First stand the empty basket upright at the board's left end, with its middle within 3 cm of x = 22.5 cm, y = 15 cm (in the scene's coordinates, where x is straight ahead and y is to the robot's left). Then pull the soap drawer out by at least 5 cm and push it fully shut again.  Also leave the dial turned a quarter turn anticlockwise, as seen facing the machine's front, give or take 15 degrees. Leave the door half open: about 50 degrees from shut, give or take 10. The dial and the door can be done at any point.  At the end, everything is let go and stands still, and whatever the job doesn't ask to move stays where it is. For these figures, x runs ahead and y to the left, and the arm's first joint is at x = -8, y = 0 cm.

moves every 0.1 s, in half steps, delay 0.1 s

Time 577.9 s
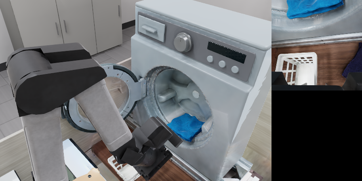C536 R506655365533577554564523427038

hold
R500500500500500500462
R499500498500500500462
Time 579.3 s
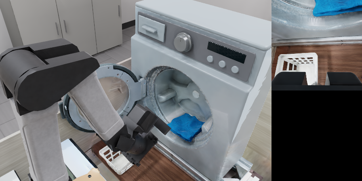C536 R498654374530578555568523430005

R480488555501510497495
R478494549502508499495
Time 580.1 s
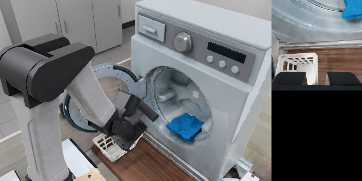C536 R491653386532578553566522428005

R499504517
R497506518
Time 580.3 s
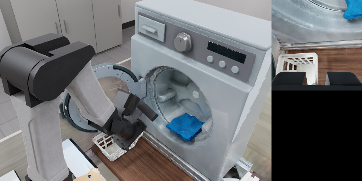C536 R491654387532579553566521428005

R494506521
R497502518
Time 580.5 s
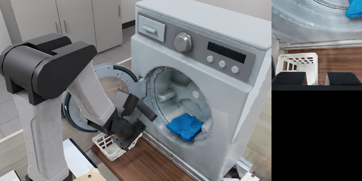C536 R491654387532578553566522428005

R499500511
R502500506
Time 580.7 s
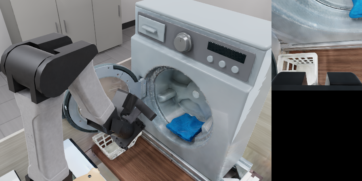C536 R491654389533578553566522428005

R501500504
R501500504
R501500504
R501500504
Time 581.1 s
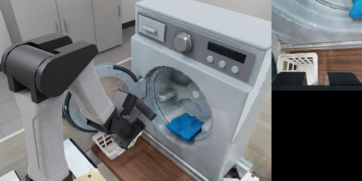C536 R491655389533578553565522428005

hold
hold
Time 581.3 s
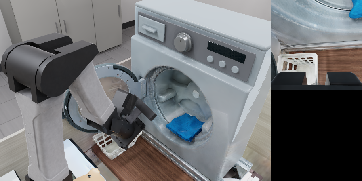C536 R491655389533578554565522428005

hold
hold
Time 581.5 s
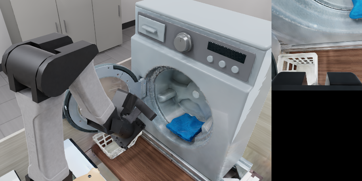C536 R491655389533578554565522427005

R500500500500500500527
R500498500500500500527
R497496499500500500524
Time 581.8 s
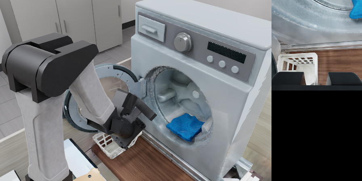C536 R491655389533578553565522427029

R497494497
R494470487503500495500
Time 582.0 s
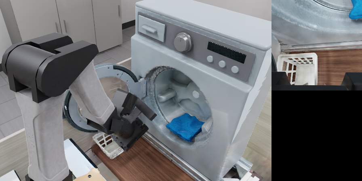C536 R491655389533578553565522427033

R491448478505500490500
R490410463511502482500
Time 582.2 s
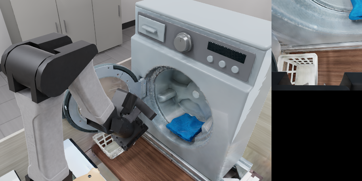C536 R491653389535576554565522427032

R487392445512502477500
R494386437507504475507
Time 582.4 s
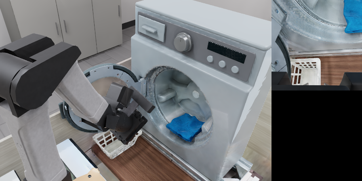C536 R492640389542567561566523429032

R501390439503504476507
R509400438496504476510
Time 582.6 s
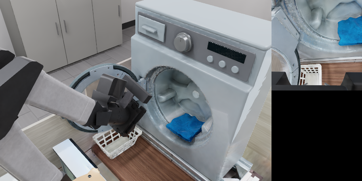C536 R493627388549557565567523430039

R515404443495502477505
R524394450496502474509
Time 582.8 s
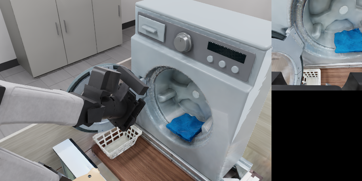C536 R494618385553553566568520430044

R529384455500504473505
R530382457502504472509
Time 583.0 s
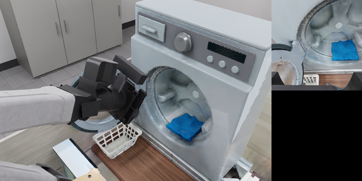C536 R497606384558545568569517430049

R530382457502504472506
R528384457502504472509
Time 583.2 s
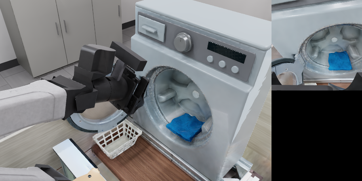C536 R499598383562539568569515429052

R529382459503504470506
R526380462503502470509
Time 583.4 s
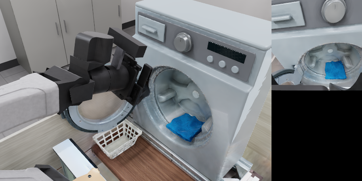C536 R503584380567529568568512428059

R526376464505502469506
R545390483507502468510
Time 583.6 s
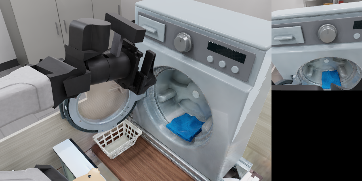C536 R506576379570523567567509427063

R562404503508500466507
R565442525506496473507
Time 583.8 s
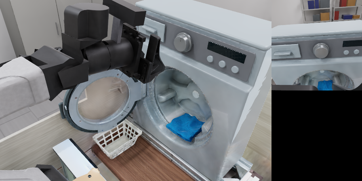C536 R511564377575512565565506424071

R558468538503494478500
R543480536503492482500
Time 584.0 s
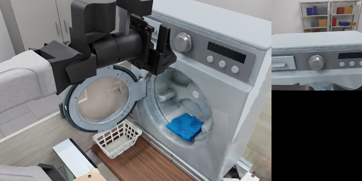C536 R518563380576510565565503424073

R530474526505492482500
R525464519506494481500
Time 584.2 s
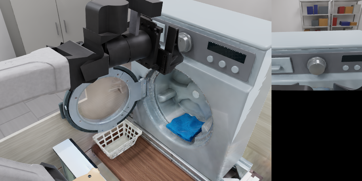C536 R520564383575509565565502424073

R519466515505494484500
R516474512505494488500
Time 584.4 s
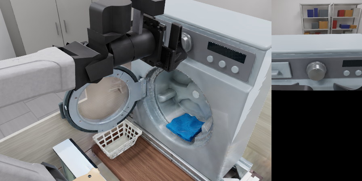C536 R522562384575505565565502424073

R514478510503494491500
R512480511502494493500
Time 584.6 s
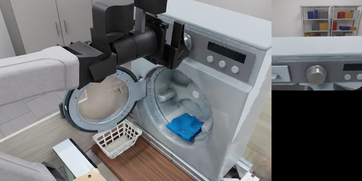C536 R523562385575504565565502424073

R512482511500494494500
R512484511500494494500
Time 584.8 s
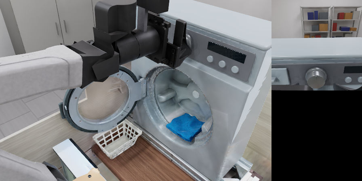C536 R525561386575503566566502425073

R509488508498496494500
R505490503498496494500
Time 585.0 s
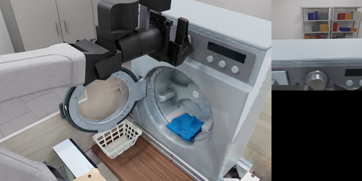C536 R526561387575503566566502425073

R500490500498496494500
R499488498498496494500
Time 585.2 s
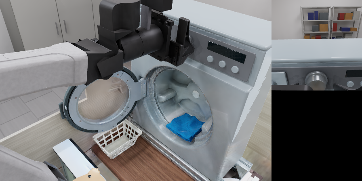C536 R526561387575503566566502425073

R499490498498496494500
R499490498499496496500
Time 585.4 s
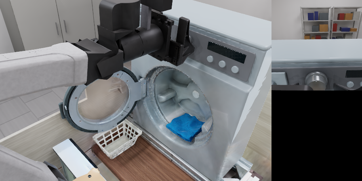C536 R526561387575503566566501425073

R499490498499496496500
R497492499
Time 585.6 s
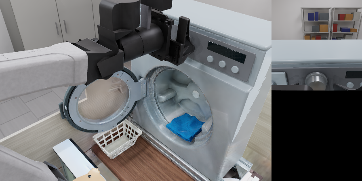C536 R526560387575502566566501425073

R497496499
hold
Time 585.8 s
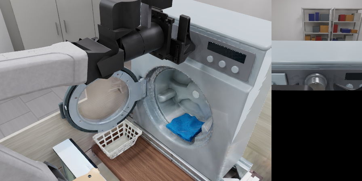C536 R526560387574502567567500426073

hold
hold
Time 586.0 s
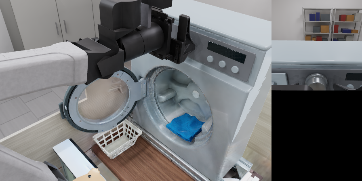C536 R526560387574502567567499426073

R497500499500500500460
R497502499500500500460
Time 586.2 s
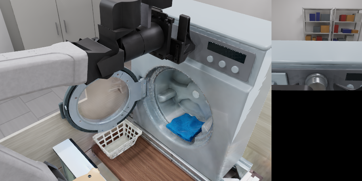C536 R526560387574502567567499426066

R497502499500500500470
R497502499500500500488
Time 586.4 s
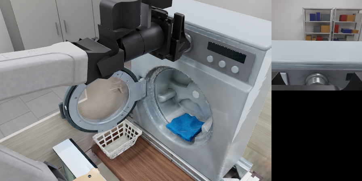C536 R526560387574502568568499426042

R499502498467502471489
R499502498435502441489
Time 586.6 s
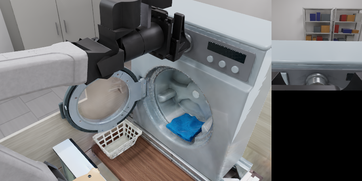C536 R526560388573502568568496427042

R501502496407502414490
R503500495392502400490
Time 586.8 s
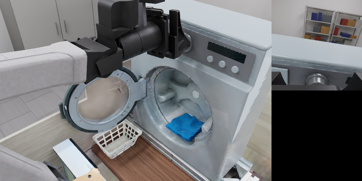C536 R526560388573502568567477429041

R504500494385502392490
R504500494382502389490
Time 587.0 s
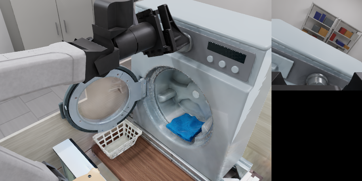C536 R526560388573503569559445440041

R504498494381504387490
R504498494381504387490
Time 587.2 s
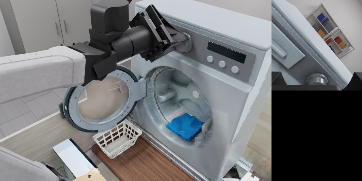C536 R525560388572503569536413467041

R505496496415506418490
R505496496447506448490
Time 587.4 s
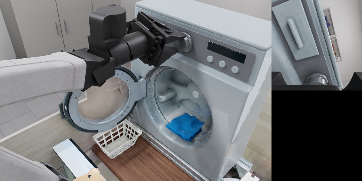C536 R525560388572504570514401491041

R505494496474508473490
R505494496488508483490
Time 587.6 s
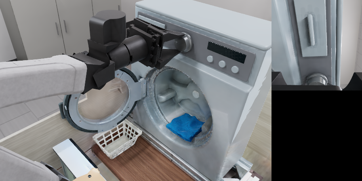C536 R525560388572505569507400500040

R505494496496508489490
R505494496499506490490
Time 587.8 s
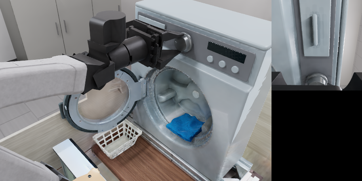C536 R525560388572505569505400502040

R505494496502506493490
R505494496503504495490
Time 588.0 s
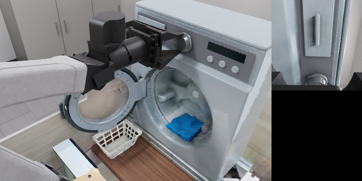C536 R525560388573505568503400504040

R505494496506504498490
R504494499
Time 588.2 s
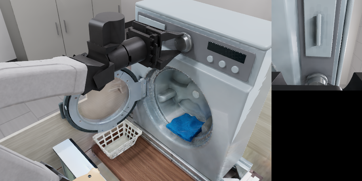C536 R525560388574504568502400504040

R502494499
R502494499
